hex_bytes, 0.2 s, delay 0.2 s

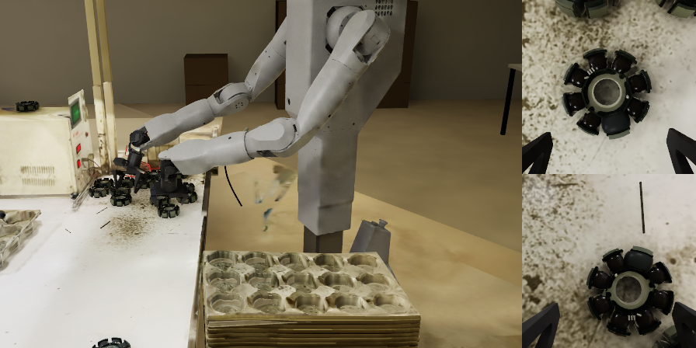R -546 800 2022, -22 83 -51, -91 0 41, 89. L -345 798 1863, -10 91 39, 97 0 25, 89. Base. Head 0 63. Camera 858, 0 34 94, 100 0 0

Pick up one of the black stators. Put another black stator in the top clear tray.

7E183C82B7FB7FB7FD02981B7EC82F80080080002F800800800800800
